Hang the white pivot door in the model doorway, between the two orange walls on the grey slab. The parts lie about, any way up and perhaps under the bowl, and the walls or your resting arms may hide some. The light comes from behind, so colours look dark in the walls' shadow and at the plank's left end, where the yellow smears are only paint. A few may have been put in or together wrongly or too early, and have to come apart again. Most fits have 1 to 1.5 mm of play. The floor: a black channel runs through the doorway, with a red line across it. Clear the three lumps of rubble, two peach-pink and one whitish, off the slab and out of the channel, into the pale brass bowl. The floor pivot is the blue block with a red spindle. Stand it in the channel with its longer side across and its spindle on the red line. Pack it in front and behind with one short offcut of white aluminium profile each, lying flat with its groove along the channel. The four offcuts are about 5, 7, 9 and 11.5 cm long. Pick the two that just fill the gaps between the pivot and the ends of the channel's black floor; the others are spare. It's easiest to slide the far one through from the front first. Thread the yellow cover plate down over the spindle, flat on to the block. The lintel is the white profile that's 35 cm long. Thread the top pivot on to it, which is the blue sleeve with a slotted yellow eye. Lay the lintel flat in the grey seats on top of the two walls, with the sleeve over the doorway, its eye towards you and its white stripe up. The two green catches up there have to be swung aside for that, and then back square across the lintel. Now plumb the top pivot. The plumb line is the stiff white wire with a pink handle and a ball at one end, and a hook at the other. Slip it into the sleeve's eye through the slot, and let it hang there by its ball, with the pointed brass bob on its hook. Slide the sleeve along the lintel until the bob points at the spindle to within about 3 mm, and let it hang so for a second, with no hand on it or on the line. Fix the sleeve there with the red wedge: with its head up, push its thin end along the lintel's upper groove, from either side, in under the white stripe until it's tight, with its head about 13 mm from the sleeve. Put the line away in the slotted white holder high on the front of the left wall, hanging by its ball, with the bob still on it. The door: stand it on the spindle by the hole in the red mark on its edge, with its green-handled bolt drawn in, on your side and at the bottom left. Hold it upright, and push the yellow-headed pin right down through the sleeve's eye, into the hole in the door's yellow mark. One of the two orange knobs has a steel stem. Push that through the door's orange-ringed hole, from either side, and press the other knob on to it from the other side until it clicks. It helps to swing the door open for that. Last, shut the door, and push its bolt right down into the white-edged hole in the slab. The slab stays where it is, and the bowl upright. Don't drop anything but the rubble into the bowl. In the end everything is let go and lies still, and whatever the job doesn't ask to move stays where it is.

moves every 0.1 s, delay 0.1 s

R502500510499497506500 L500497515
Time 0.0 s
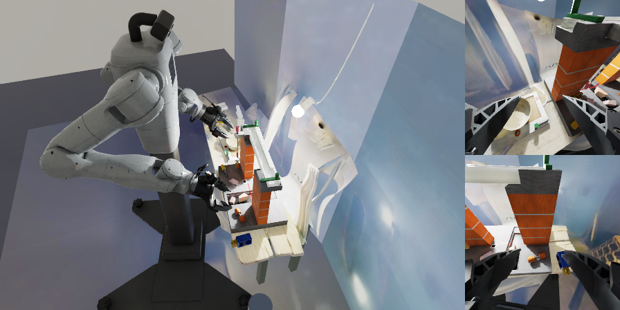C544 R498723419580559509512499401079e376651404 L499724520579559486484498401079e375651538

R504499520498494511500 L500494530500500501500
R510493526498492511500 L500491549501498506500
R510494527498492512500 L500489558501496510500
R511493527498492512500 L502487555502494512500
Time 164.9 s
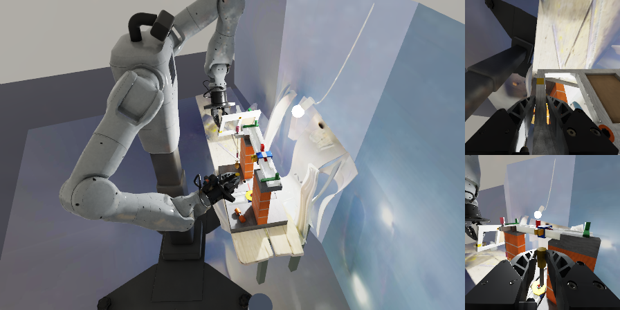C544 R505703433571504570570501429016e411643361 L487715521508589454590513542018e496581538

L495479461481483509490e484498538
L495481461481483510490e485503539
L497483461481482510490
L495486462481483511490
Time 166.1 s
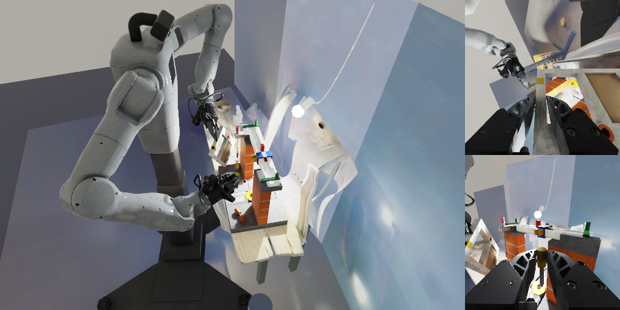C544 R505703433571504570570501429016e411643361 L484701477531539413523585547018e483611574

L513500470480481508490
L519501472481480506490
L525504474482480504490
L532505476482479502490
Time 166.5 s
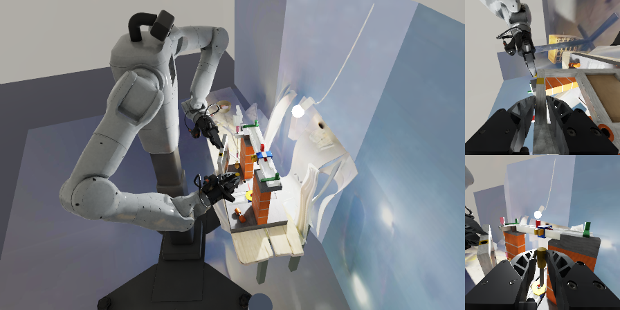C544 R505703433571504570570501429016e411643361 L492701465553520417503597525018e478635573

L539506482484479499490
L542507486486479497490e477552477
L538507491490483497490e480540480
L531507496493487498490
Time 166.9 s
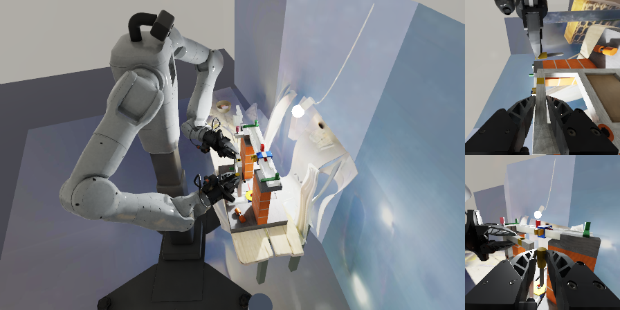C544 R505703433571504570570501429016e411643361 L508704459575503434501600505018e472655565

L517503498497493498490
L504500498
hold
hold
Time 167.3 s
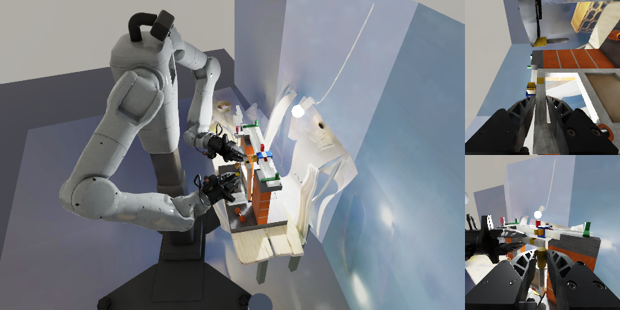C544 R505703433571504570570501429016e411643361 L514706458580499441502600501018e469661561

L500498499
L500498499
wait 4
R505484508500501500490 L504499501
R510469516501502500490 L507498501500501500490
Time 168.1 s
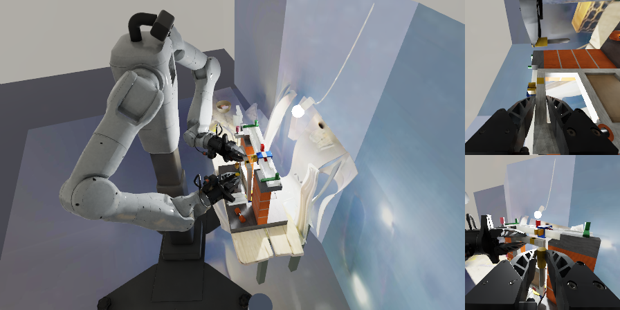C544 R506702433572504569569501428016e411642360 L514705458580499441502600501018e469661561

R513457524502502500490 L510499502
R515455526502503500490 L510500503
R518453528502503500490 L510501503
R519455528502503500490 L510500503
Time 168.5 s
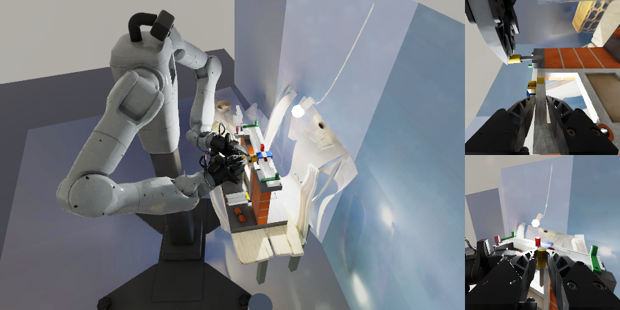C544 R512687442575504566566503425016e412640359 L517705458580498440502600501018e470660562

R524468526502503497490e501526512 L506500503
R528482524503503496490e502541522 L503501502e495501503
R519491514502502497490 L502501502e494502503
R507494505 L501501502
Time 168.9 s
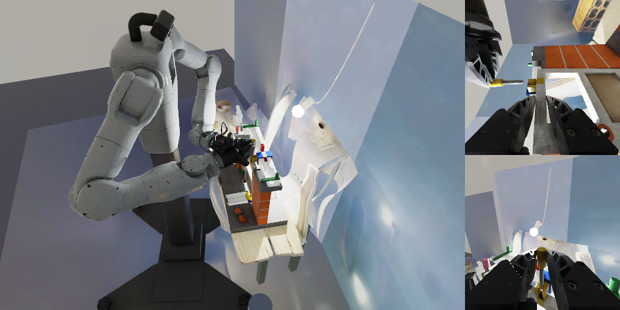C544 R521677452578501563563503422016e413648363 L519704458580498440503600501018e470660562

hold
hold
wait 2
R501505500 L500503501
R502510500 L500505501
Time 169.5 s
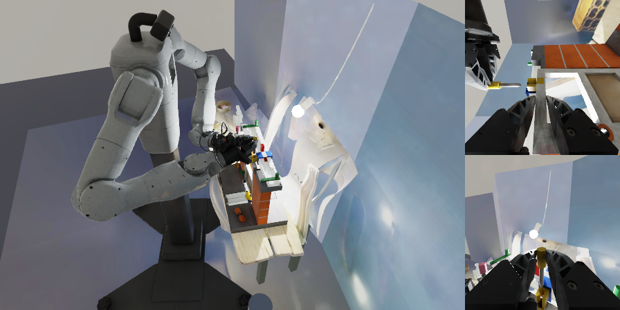C544 R522676452578500563563502422016e413650364 L519705459580499440502600501018e469660562

R501511500 L500506501
R500509500 L500505500
R500508500 L501506500
R500508500 L501506499
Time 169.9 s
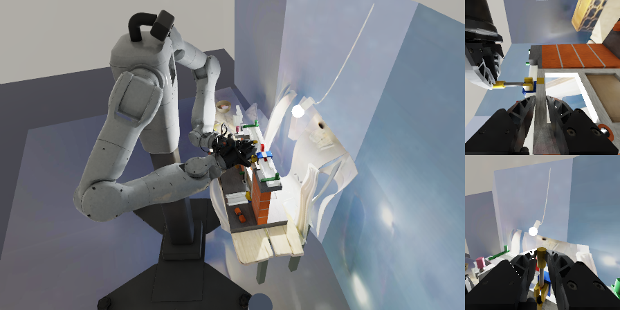C544 R522680452578500563563502422016e413652365 L519707459580499440502600501018e469661562

R500509500 L503505500499500501490
R500511500 L505504500499500503490
R500507500 L504502500
R500502500 Le496501502
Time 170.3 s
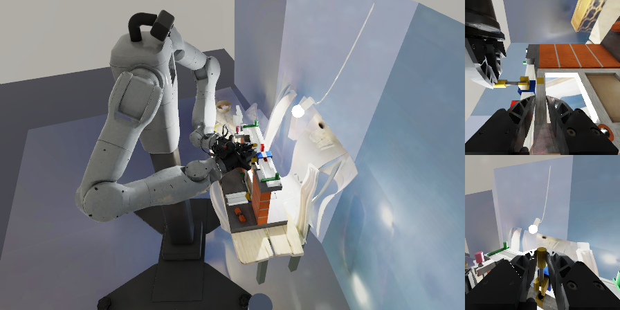C544 R522684452578500563562502422016e413654367 L520709459580500440500600500018e469661561

Le496502502
hold
hold
hold
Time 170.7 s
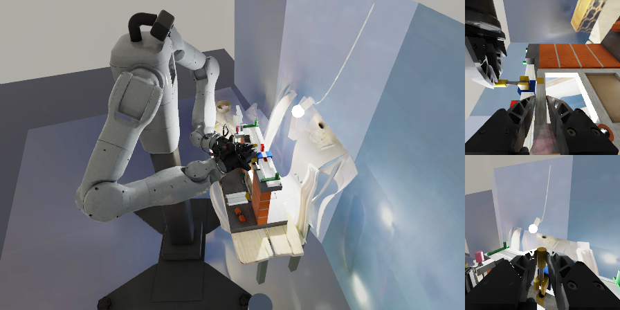C544 R522684452578500563563503422016e413654367 L520709459580500440500600500018e468662562

hold
L501501500
R500505500 L501501500
R500511500
R500513500
R500511500
R500509500
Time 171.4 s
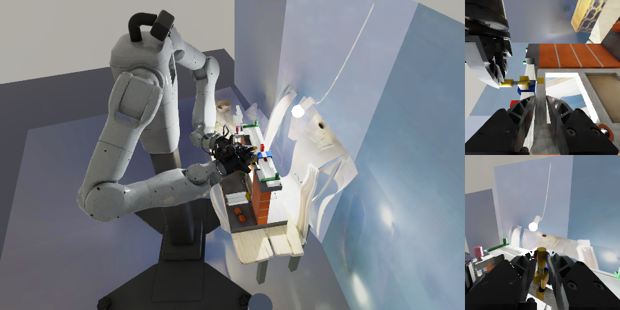C544 R522688452578500563563502422016e413656368 L520709459580500440500600500018e468662562

R500508500
R500508500
R500508500
R500505500
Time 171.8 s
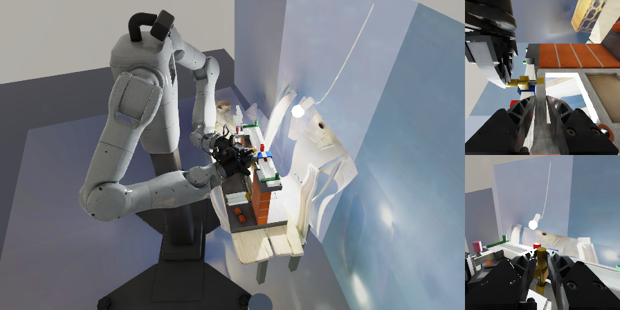C544 R522691452578500563563502422016e413657369 L520709459580500440500600500018e468662562

Le496501502
Le496501502
hold
hold
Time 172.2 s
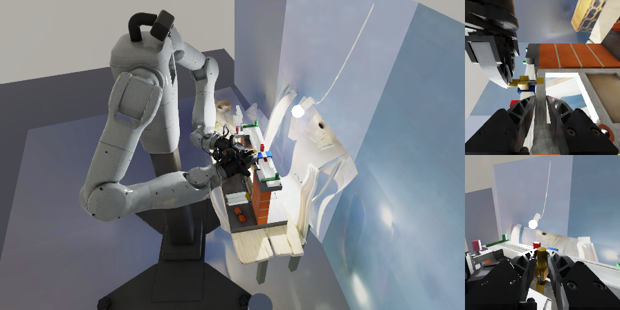C544 R522692452578499563563502422016e413658370 L520709459580500440500600500018e467662562

hold
R500501500500500500514 L500500501500500501514
R500501500500500500514 L500500501500500501510
R500501500500500500511 L500500500500500500507
hold
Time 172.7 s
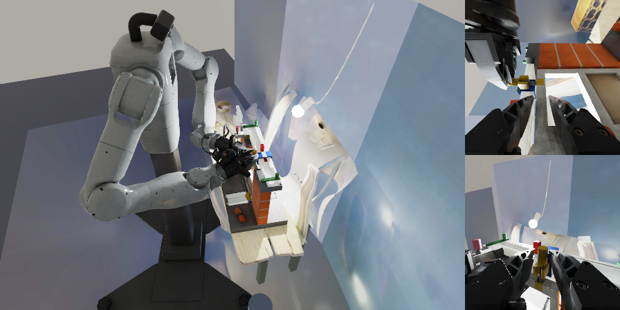C544 R522692452578500563563503422028e413658370 L521709459580500440500600500027e467662562

R501498499
R501498499
R501498499
R494498494 L490500507
R487498488 L481500514
R483500486 L476504515500500503500
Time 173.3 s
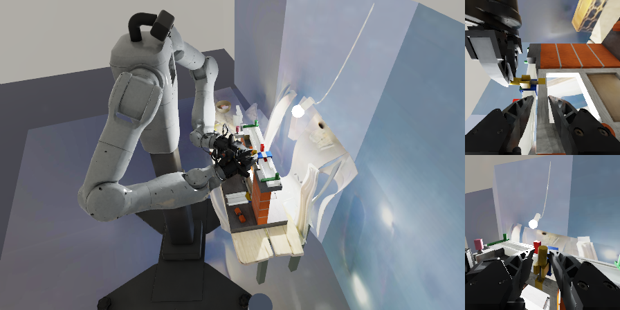C544 R521692451578499563563502422029e413656369 L519708461580499440501600500027e466662563

R483501486 L475505512499500506500
R490501492 L479514499494499515511
R497500497 L484523487490498524511
R500498499 L489525479488498528507
